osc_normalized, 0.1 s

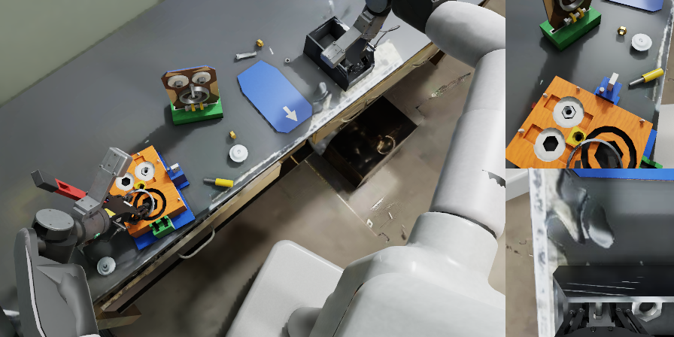R 270 -636 15, 5 14 -99, 93 -36 0, 22. L 529 -32 83, -1 -50 -87, -100 1 0, 35. Camera 193 22 965, 16 -28 -95, -87 -49 0

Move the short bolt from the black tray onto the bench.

[0.001, 0.003, 0.001, 0.000, 0.000, 0.000, 0.48, 0.000, 0.000, 0.000, 0.000, 0.000, 0.000, -0.07]
